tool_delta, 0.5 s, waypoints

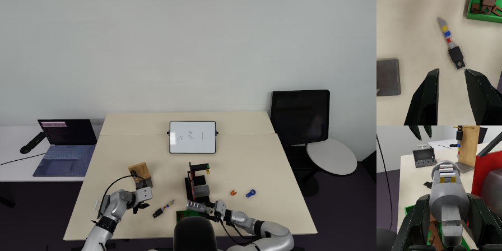R 43 891 287, -96 7 28, 28 3 96, 36. L -200 857 305, 45 87 21, 26 10 -96, 26. Camera 1009, -1 75 67, 100 2 0

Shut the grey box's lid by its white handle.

R500499500501500500464 L376487454540500454505
